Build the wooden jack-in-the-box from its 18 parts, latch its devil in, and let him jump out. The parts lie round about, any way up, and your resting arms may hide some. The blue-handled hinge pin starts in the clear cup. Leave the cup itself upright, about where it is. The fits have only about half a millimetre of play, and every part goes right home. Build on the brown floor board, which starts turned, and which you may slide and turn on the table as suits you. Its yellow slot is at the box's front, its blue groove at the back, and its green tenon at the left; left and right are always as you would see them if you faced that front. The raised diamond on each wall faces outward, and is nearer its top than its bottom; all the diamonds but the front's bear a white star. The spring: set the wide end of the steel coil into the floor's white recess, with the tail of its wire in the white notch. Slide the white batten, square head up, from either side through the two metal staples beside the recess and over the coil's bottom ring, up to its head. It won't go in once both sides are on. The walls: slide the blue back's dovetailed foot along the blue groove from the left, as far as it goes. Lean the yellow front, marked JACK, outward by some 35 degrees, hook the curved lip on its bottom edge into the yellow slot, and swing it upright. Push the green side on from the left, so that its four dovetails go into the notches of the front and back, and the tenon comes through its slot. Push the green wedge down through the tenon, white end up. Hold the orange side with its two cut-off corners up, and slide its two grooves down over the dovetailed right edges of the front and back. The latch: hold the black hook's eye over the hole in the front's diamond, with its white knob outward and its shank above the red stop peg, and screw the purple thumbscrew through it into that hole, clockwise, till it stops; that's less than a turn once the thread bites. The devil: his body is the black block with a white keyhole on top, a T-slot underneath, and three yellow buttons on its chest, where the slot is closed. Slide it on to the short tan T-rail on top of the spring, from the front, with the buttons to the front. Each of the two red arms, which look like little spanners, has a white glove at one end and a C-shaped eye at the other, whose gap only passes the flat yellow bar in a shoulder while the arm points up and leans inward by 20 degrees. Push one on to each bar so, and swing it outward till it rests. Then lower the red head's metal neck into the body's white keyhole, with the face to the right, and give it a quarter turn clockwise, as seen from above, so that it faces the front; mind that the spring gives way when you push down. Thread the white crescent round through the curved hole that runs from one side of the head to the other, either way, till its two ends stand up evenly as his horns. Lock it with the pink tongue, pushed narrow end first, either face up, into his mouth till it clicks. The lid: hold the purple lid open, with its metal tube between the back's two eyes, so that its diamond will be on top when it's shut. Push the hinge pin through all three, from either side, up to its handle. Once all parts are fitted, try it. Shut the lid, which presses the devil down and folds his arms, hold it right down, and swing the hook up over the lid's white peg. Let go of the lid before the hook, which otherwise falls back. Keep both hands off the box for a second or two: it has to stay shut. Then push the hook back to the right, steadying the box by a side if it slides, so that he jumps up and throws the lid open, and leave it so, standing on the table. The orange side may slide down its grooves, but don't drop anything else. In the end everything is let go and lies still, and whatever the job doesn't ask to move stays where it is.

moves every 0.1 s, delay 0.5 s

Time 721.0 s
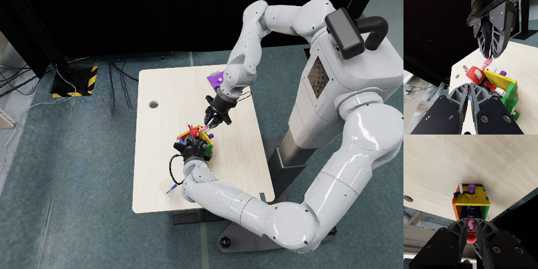C560 R501722385458587474553501415013e555665476 L485722375489542590584552486000e552659276

R498500498
R497500498e493493500
R497500499e493491500
R497499500
R497499500
R497500499
R497500498
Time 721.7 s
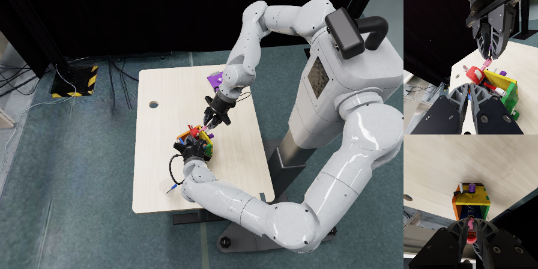C560 R501722384458587474554501416013e555665476 L485722375489542590584552486000e552659276

R498500498
R497500498e494494499
R497500498e493492499
R496500498
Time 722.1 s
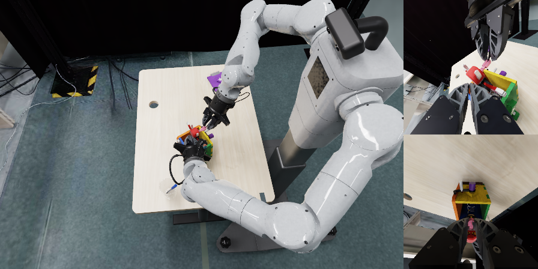C560 R499722384458587474554501416013e553664476 L485722375489542590584552486000e552659276

R498500499
hold
hold
hold
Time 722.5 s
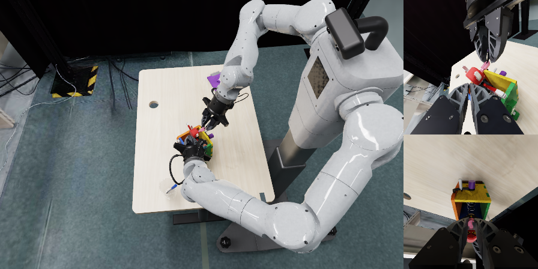C560 R498722383458587474554501416013e551663475 L485722375489542590584552486000e552659276

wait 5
R499500500 L501500500
R498500499 L502500501500501500500
R497499499 L503500501
R497499498 L503500502
R497499498 L503500502
R497499498e496494500 L503500501
R497499499e496493500 L503500501
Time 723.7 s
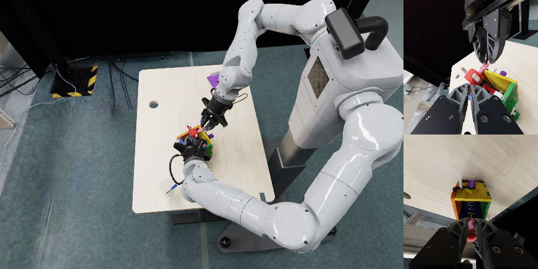C560 R497722383458587474554501416013e550662474 L485722375489542590584552486000e552659276

R496499499 L503500501
R496499499499500500490 L503500501
R497499498 L503500501
R497498500 L503500501
